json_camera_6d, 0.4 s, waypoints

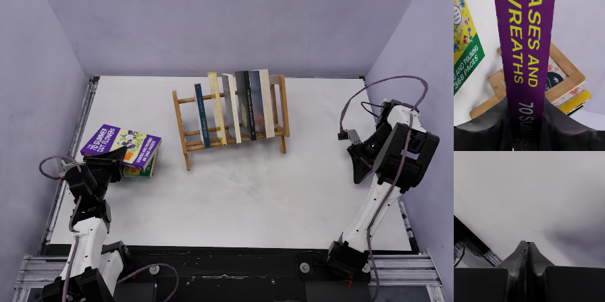R 427 91 1010, -44 69 57, 69 -14 71, 0. L -312 3 916, 0 -70 71, 8 -71 -70, 19. Camera 953, 0 -51 -86
{"right": {"position": [0.427, 0.091, 1.010], "rotation": [-0.568, -0.709, 0.418, 0.695, -0.142, 0.705], "gripper": 0.000}, "left": {"position": [-0.312, 0.003, 0.916], "rotation": [-0.996, -0.060, -0.059, 0.084, -0.711, -0.698], "gripper": 0.019}}

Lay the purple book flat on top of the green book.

{"right": {"position": [0.427, 0.091, 1.010], "rotation": [-0.568, -0.710, 0.416, 0.695, -0.144, 0.704], "gripper": 0.000}, "left": {"position": [-0.339, 0.008, 0.973], "rotation": [-0.988, 0.077, -0.136, 0.032, -0.750, -0.661], "gripper": 0.000}}
